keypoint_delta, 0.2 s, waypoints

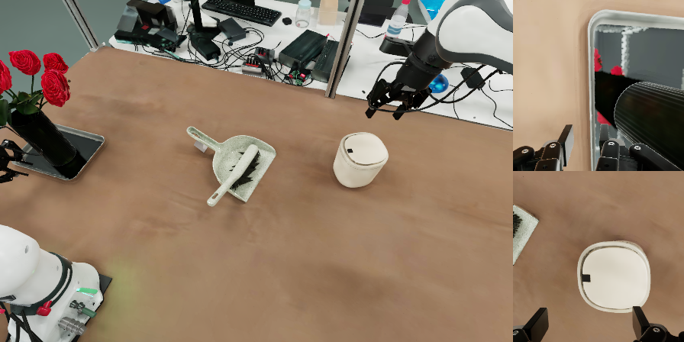R 328 532 526, -25 97 -5, 95 26 18, 85. L -741 727 498, 10 93 35, 27 -37 89, 28. Camera 798, 0 83 56, 100 0 0

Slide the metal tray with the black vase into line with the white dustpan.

R501500499504500501495498500 L501520512503499503499502495
